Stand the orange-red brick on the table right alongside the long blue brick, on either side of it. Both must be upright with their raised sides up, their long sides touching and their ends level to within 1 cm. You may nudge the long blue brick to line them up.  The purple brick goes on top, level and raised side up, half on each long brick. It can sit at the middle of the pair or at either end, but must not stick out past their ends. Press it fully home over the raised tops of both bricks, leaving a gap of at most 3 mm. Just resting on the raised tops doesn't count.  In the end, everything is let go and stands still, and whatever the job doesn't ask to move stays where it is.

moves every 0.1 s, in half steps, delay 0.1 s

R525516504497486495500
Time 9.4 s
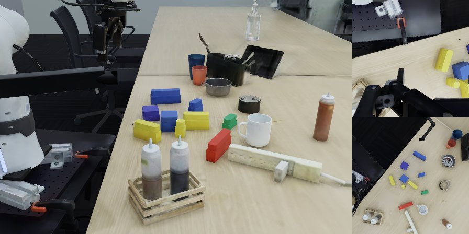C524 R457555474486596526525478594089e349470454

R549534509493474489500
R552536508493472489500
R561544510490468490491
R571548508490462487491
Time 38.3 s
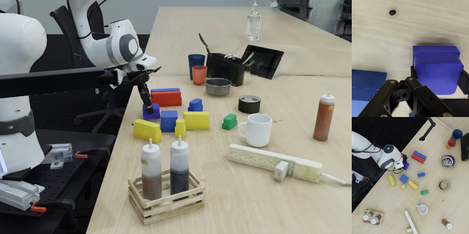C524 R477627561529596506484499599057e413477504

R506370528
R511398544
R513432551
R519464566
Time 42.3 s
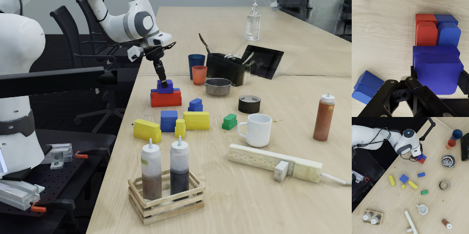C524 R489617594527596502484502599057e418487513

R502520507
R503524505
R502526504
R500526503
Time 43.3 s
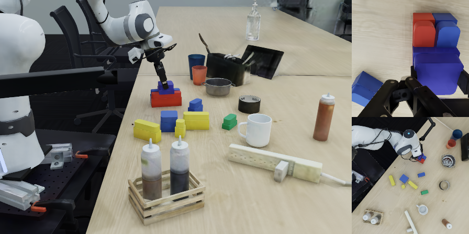C524 R490619595528596503484501599057e418489514

R498516499
R498506499
R498496499
R497490500
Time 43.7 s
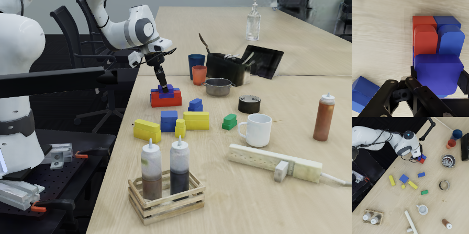C524 R489622595528596504484501599057e419490515

R497490500
R497490500
R498490499
R498490499
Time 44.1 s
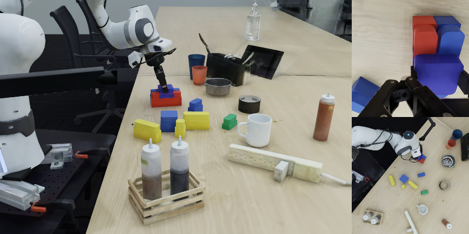C524 R489622595528596504485501599057e418490515

R498490499
R498490499
R498490499
R498490499
R500498497
R498508496
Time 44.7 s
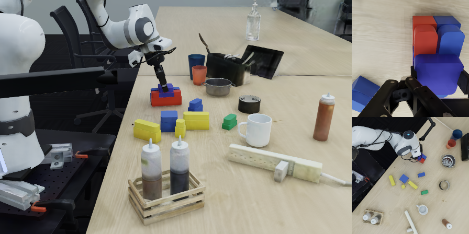C524 R489621596528596505485500599057e418490515

R499516494
R499520494
R499518494
R500518497
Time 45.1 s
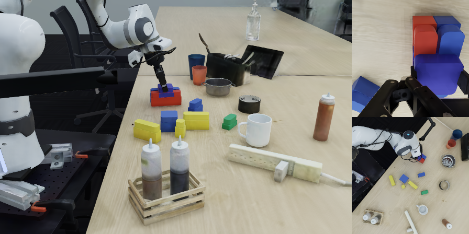C524 R489622595528596504485500599057e418490515

R501516498
R503514500
R503514500
R503514500
R503512500
R504510501
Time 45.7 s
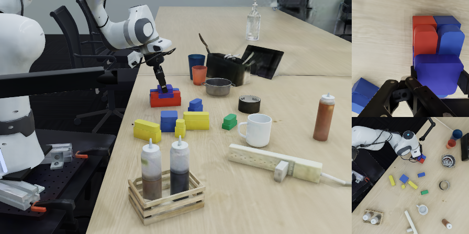C524 R489622595528596504485500599057e418490515

R504510501
R504510501
R504510501
R504510501
R504510501
R503510500
R503510500
R503510500
R503510500
R503504500
R503498500
R503492500
R503486500
R503486500
R503486500
R503486500
R503486500
R503486500
R503486500
R503486500
R502488501
R500490500
R498494499
R497498498
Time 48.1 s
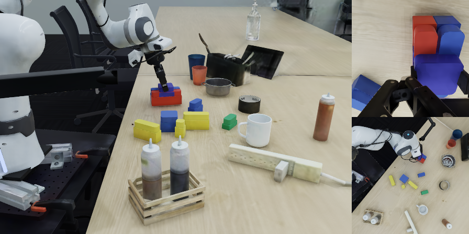C524 R490620595528596504485500599057e418490514

R497500498
hold
hold
hold
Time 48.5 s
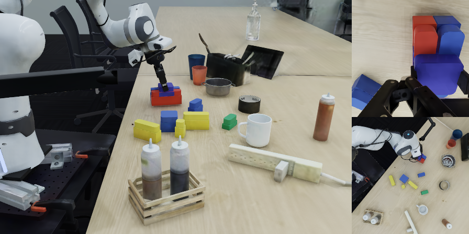C524 R489620595528596504485501599057e418489514

hold
R497506500
R497510500
R500514500
R500520500
R500520500
R500518500
R502516501503500500523
R500512503503500500523
R500512503503500500523
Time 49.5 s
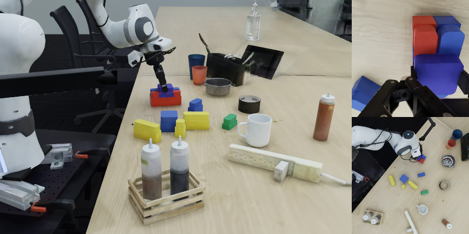C524 R489621595528596503485501599065e418490515

R500512503503500500516
R500512503503500500506
R500510503
R500508503
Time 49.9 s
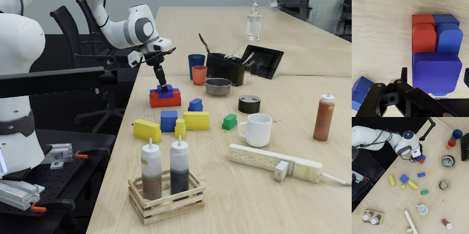C524 R489622595528596504484501599080e418490515

R502504501
hold
hold
hold
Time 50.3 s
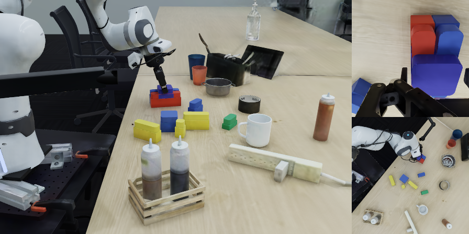C524 R489623595528596504484500599080e418490515

hold
R490458497
R475418496
R464380494
R451358484
R456390475
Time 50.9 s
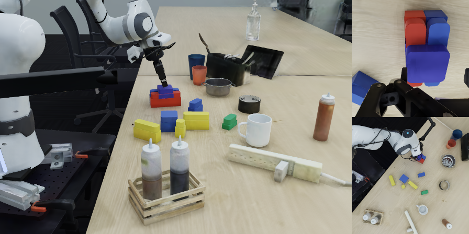C524 R487611598529596507484498599080e417486511

R467430471494502501500
R479472468493502502500
R488494473493502499500
R492500478493500499500
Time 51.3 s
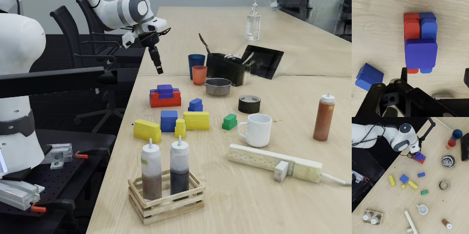C524 R484603596528596507485497599080e414479506

R494498482493500499500
R494494488
R495492493
R497492498
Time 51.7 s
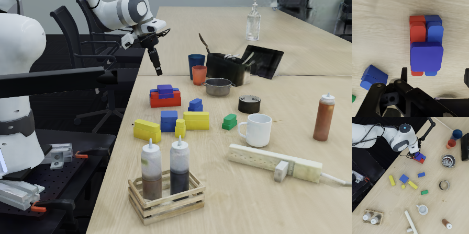C524 R484604594528596504485500599080e413479506

R498494499
hold
hold
hold
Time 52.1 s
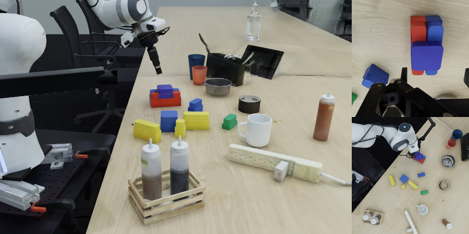C524 R483602594528596504485501599080e413478506

hold
hold
hold
hold
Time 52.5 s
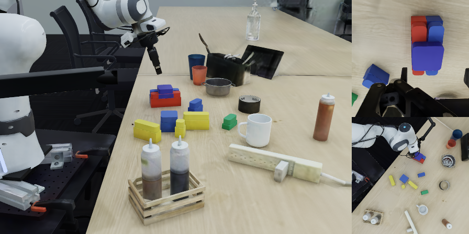C524 R483603594528596504485501599080e413478506

hold
hold
hold
hold
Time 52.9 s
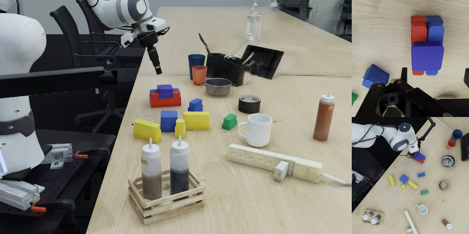C524 R483603594528596504485501599080e413478506

hold
hold
hold
hold
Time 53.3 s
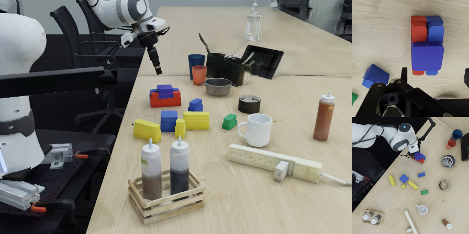C524 R483603594528596504485501599080e413478506

done
